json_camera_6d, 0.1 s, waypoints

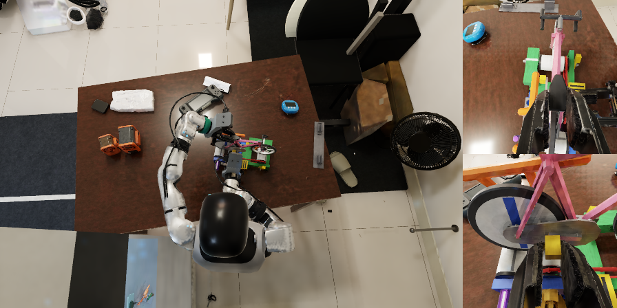R 9 0 1022, 7 -80 60, 97 19 13, 14. L 5 -63 943, 81 29 52, -15 95 -29, 18. Camera 1078, -1 -31 -95
{"right": {"position": [0.009, 0.000, 1.022], "rotation": [0.217, -0.574, -0.789, 0.973, 0.188, 0.130], "gripper": 0.014}, "left": {"position": [0.005, -0.063, 0.943], "rotation": [0.570, -0.154, -0.807, -0.152, 0.946, -0.288], "gripper": 0.018}}

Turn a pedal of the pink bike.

{"right": {"position": [0.023, -0.007, 1.005], "rotation": [0.231, -0.553, -0.801, 0.969, 0.201, 0.141], "gripper": 0.000}, "left": {"position": [0.001, -0.058, 0.954], "rotation": [0.596, -0.167, -0.786, -0.150, 0.938, -0.313], "gripper": 0.000}}
